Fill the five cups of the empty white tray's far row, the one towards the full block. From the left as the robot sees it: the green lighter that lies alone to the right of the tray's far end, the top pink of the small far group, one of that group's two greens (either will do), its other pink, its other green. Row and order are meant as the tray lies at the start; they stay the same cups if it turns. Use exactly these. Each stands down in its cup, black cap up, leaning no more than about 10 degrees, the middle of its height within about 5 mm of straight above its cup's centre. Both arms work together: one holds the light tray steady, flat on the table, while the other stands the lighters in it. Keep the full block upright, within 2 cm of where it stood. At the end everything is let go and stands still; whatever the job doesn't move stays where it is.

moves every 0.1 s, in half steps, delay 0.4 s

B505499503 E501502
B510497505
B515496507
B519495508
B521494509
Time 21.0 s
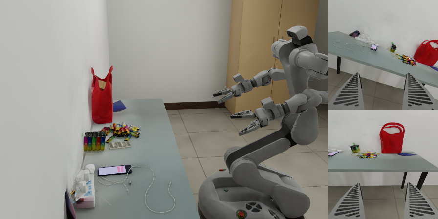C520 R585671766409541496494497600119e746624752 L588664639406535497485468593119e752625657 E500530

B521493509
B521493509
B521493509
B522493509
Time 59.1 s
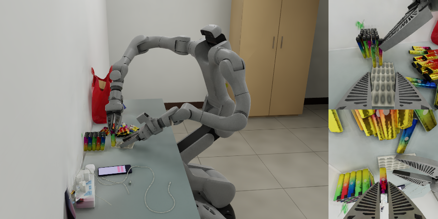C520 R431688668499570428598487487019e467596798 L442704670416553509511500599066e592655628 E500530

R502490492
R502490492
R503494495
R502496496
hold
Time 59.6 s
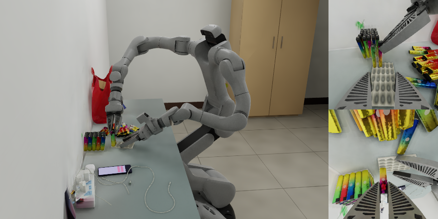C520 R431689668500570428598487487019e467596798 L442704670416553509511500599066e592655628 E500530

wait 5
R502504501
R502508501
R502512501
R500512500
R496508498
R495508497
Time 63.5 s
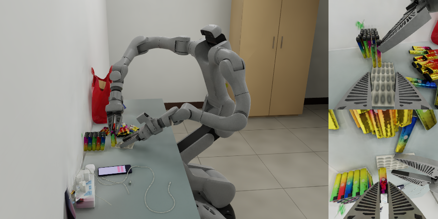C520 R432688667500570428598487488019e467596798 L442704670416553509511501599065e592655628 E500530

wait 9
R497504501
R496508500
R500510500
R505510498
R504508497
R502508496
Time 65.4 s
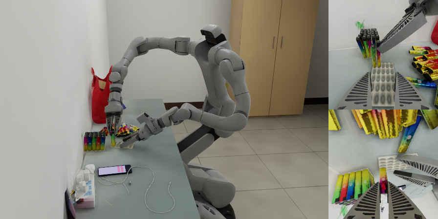C520 R430690667499569428598487487019e467597797 L442704670416553509511501599065e592655628 E500530

R500510500
R500508500
R499504502
hold
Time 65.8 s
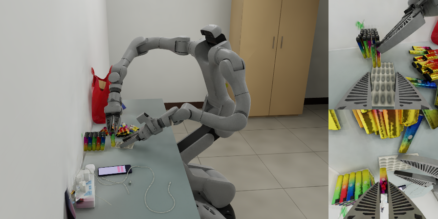C520 R430690667500569428598486487019e466597797 L442704670416553509511501599065e592655628 E500530

hold
hold
hold
hold
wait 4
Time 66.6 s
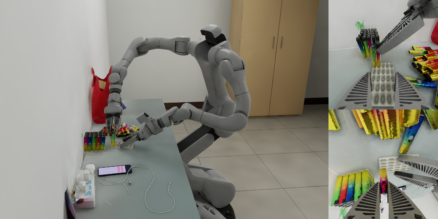C520 R430691667500569428598487487019e466598796 L442704670416553509511501599065e592655628 E500530

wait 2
R504502500501500507500
R507502499502500514500
R507498499502500514500
R508500502501500512500
R505500503501500507514
R502498501501500503509
R502498501500500500505
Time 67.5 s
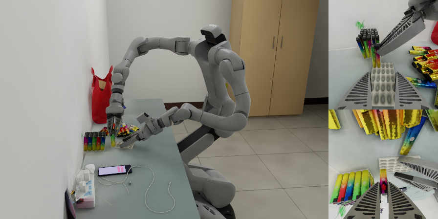C520 R431691666496570429599493487019e467598797 L442704670416553509511501599065e592655628 E500530

R505498504
R506488516
R508480526
R508474530504520473500
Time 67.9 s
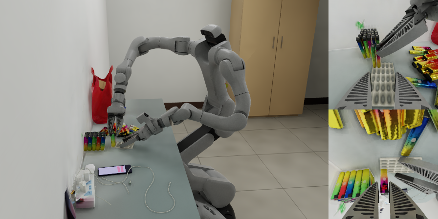C520 R431691666492570429599498487028e467597799 L442704670416553509511501599065e592655628 E500530

R508472530507542448500
R497462530511556434500
R497462534514560427500
R493464534516562428500e484492468
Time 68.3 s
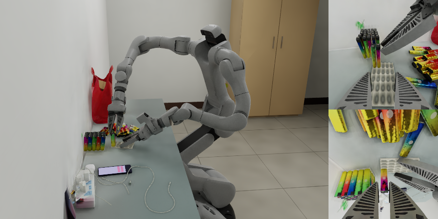C520 R432689670493571429599495485028e468596801 L442704670416553509511501599065e592655628 E500530

R487472532516560437500e486498469
R499490522512538459500
R495494520513540462500
R499492513509532471500
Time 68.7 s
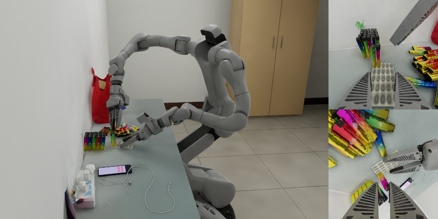C520 R432682676501577437572455447028e467592798 L442704670416553509511501599065e592655628 E500530

R489490519514542465500
R484492525520566452500
R470494530526580448500
R467504533526586455504e504500511
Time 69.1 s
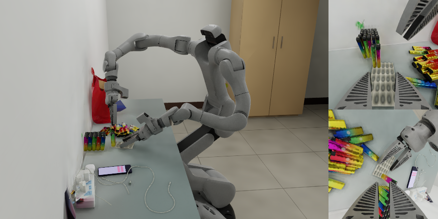C520 R430680681507582443534445424028e465591794 L442704670416553509511501599065e592655628 E500530

R465512532526588459500e506506511
R472524536522594462500
R472530536522596466500
R472536536522600471500
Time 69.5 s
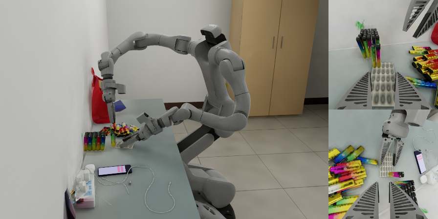C520 R426680687510587452479455413028e464589794 L442704670416553509511501599065e592655628 E500530

R471546533522602473500
R478554529517604477500e490536469
R484562525516606481500e491560458
R504570530514576484500
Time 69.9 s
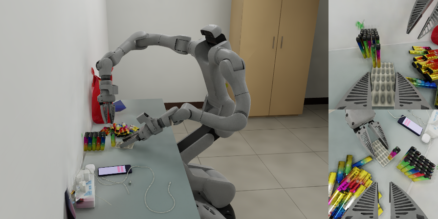C520 R419685695505592462420481443030e465590795 L442704670416553509511501599065e592655628 E500530

R511564529511542492500
R504530506504518497500
R505512503
R504500495
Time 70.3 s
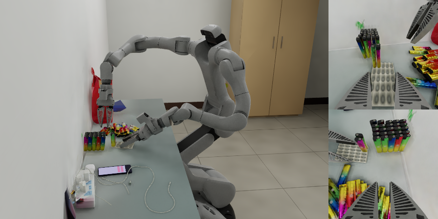C520 R412694700494596471400497509030e463594789 L442704670416553509511501599065e592655628 E500530

R503498495
R503498495
R503498495
R502498496
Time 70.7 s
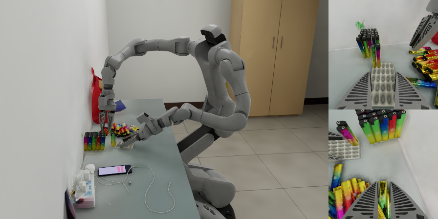C520 R413700703493597476402498522030e463599787 L442704670416553509511501599065e592655628 E500530

hold
hold
hold
hold
hold
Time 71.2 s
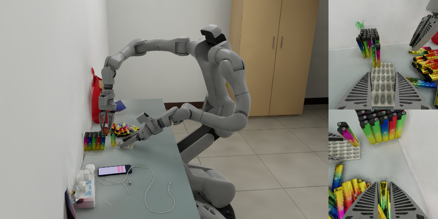C520 R413700702493597475402499522030e463599787 L442704670416553509511501599065e592655628 E500530

hold
R500510500500498500500
R502520501
R499526502
R498528504
R496522503
R496516503
R496512505
R496510505
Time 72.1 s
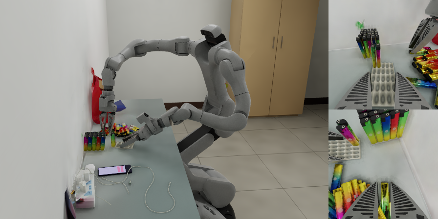C520 R414702702494597475402499522030e463600787 L442704670416553509511501599065e592655628 E500530

R496508505499498502482
R496506503499498502482
R500504504500500500491
R500504504
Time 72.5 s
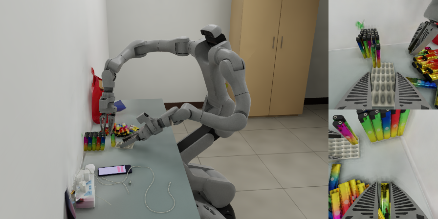C520 R414704702494597475402500521030e463601786 L442704670416553509511501599065e592655628 E500530

R500504504
R500504504
R500504504500500500506
R500504504
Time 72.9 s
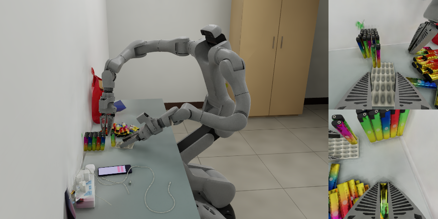C520 R413705702493596474402499521017e463601787 L442704670416553509511501599065e592655628 E500530

R501488503
R501474503
R495476482
R493486459
R491502430500504500500
R492512413500508500500
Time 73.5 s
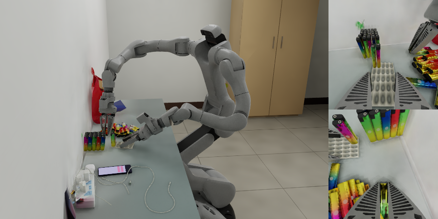C520 R413704702493596474402499521017e463601787 L442704670416553509511501599065e592655628 E500530

R500512405500512500500
R505504405498516499500
R508502422499516497500
R509502438501514498500
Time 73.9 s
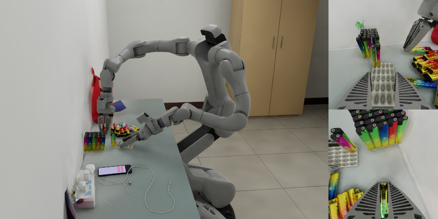C520 R411703694492597475403498523017e462601779 L442704670416553509511501599065e592655628 E500530

R508502464501508498500
R508506484
R503500495498500499516e497488501
R502496496498500499516e496482505
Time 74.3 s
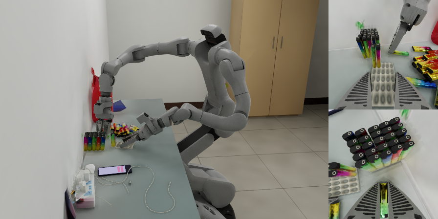C520 R410704679490597476406498534017e462605763 L442704670416553509511501599065e592655628 E500530

R502486501492500503511
R507482503487500505500
R505482518474500508500
R510486527466500511500
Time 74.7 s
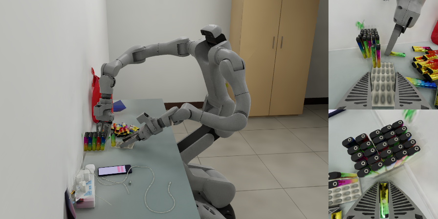C520 R411705676489597477407498536026e462606761 L442704670416553509511501599065e592655628 E500530

R511492543456502515500
R512494550450502517500
R509500551456504515500
R513508543464504510500
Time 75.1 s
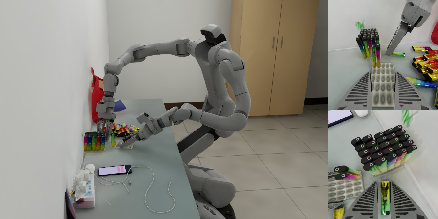C520 R413703678485593465406498534032e464606776 L442704670416553509511501599065e592655628 E500530

R510516527482502505500
R505518513
R501510498
R498506499
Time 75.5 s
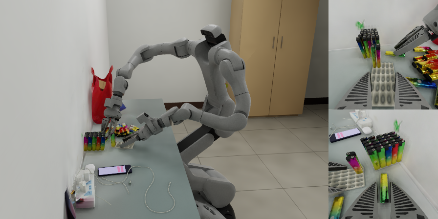C520 R415702685476575439407499536032e475612806 L442704670416553509511501599065e592655628 E500530

R499502497
hold
R501502498500500500493
R501502498500500500493
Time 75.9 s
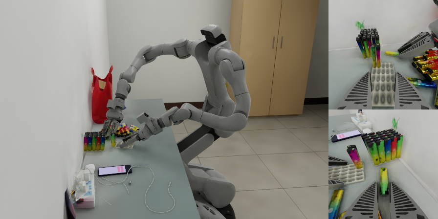C520 R416704688474572436407499536032e480614811 L442704670416553509511501599065e592655628 E500530

R498502499500500500483
R497502501500500500487
R497502501500500500493
R497502501500500500494
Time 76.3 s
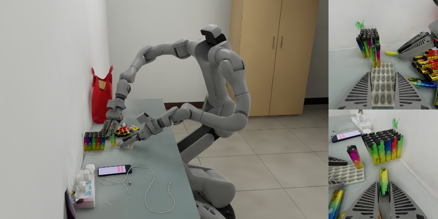C520 R416704687474572435407499536028e480614811 L442704670416553509511501599065e592655628 E500530

R497502501500500500494
R497502501500500500504
hold
hold
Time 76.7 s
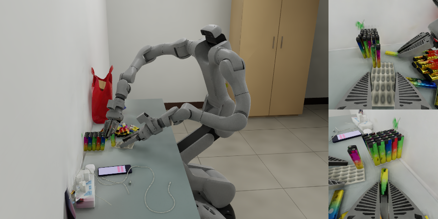C520 R416704687475572435407500536019e480614812 L442704670416553509511501599065e592655628 E500530

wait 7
R497490501
R497478501
R499464506499496511500
R498452508495490520500
R498442514500468548500
R504442520508448572500
R515442516513440581500
R518444513516442580500
R522452510520442580500
